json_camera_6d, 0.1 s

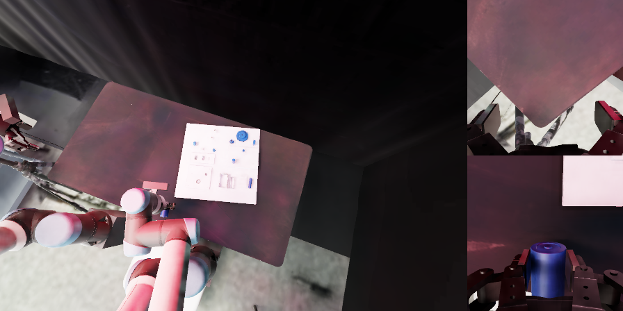R -299 220 883, -1 30 95, 100 9 -2, 30. L -725 -64 730, 0 30 95, 51 82 -26, 85. Camera 976, 0 -30 -95
{"right": {"position": [-0.299, 0.220, 0.883], "rotation": [0.091, -0.950, 0.299, 0.996, 0.089, -0.020], "gripper": 0.030}, "left": {"position": [-0.725, -0.064, 0.730], "rotation": [0.857, -0.490, 0.159, 0.515, 0.818, -0.255], "gripper": 0.085}}

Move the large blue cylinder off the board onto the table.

{"right": {"position": [-0.306, 0.232, 0.909], "rotation": [0.092, -0.950, 0.299, 0.996, 0.091, -0.019], "gripper": 0.000}, "left": {"position": [-0.725, -0.064, 0.730], "rotation": [0.857, -0.490, 0.160, 0.515, 0.818, -0.255], "gripper": 0.085}}
